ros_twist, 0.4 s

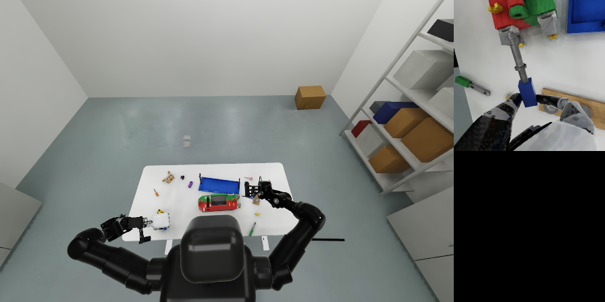R 415 -237 94, -25 28 -93, 94 -16 -30, 15, tips -1 128 191, -1 166 211, -15 121 160, -37 126 155, -59 132 151. L 262 309 11, -6 -2 -100, 28 -96 0, 30, tips 5 104 200, 7 168 213, 18 115 159, 40 119 155, 62 123 151. Camera -51 -45 1141, 63 -3 -77, -3 -100 2

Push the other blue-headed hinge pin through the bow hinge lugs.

right_twist: {linear: {x: 0.000, y: 0.000, z: 0.000}, angular: {x: 0.00, y: 0.00, z: 0.00}}
right_gripper: {position: 0.000}
right_thumb: {thumb_x: 0.000, thumb_y: 0.000, thumb_z: 0.000}
right_index: {index_x: 0.000, index_y: 0.000, index_z: 0.000}
right_middle: {middle_x: 0.000, middle_y: 0.000, middle_z: 0.000}
right_ring: {ring_x: 0.000, ring_y: 0.000, ring_z: 0.000}
right_little: {little_x: 0.000, little_y: 0.000, little_z: 0.000}
left_twist: {linear: {x: 0.001, y: 0.001, z: -0.001}, angular: {x: 0.00, y: 0.00, z: 0.00}}
left_gripper: {position: 0.000}
left_thumb: {thumb_x: 0.001, thumb_y: 0.015, thumb_z: -0.001}
left_index: {index_x: 0.001, index_y: -0.019, index_z: -0.002}
left_middle: {middle_x: 0.000, middle_y: 0.000, middle_z: 0.000}
left_ring: {ring_x: 0.000, ring_y: 0.000, ring_z: 0.000}
left_little: {little_x: 0.000, little_y: 0.000, little_z: 0.000}
